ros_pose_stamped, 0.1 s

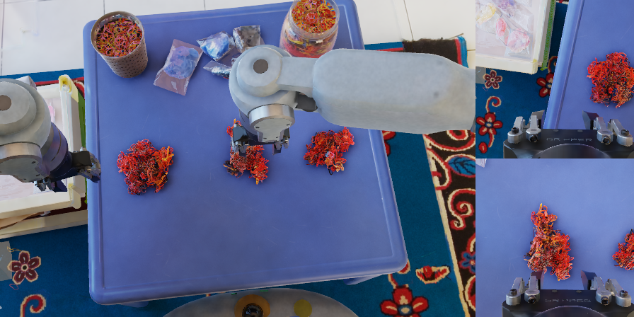R 405 -43 81, -1 0 -100, -2 -100 0, 50. L 369 270 123, 0 0 -100, 19 -98 0, 52. Camera 117 26 994, 29 -3 -96, -11 -99 0
right_pose: {position: {x: 0.4054, y: -0.0433, z: 0.0815}, orientation: {x: 1.000, y: -0.010, z: -0.003, w: 0.001}}
right_gripper: {position: 0.0502}
left_pose: {position: {x: 0.3689, y: 0.2702, z: 0.1234}, orientation: {x: 0.996, y: 0.093, z: -0.002, w: 0.000}}
left_gripper: {position: 0.0520}

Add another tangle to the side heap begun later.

right_pose: {position: {x: 0.4580, y: -0.0221, z: 0.0531}, orientation: {x: 0.999, y: -0.035, z: -0.002, w: 0.001}}
right_gripper: {position: 0.0512}
left_pose: {position: {x: 0.3687, y: 0.2702, z: 0.1233}, orientation: {x: 0.996, y: 0.094, z: -0.002, w: 0.000}}
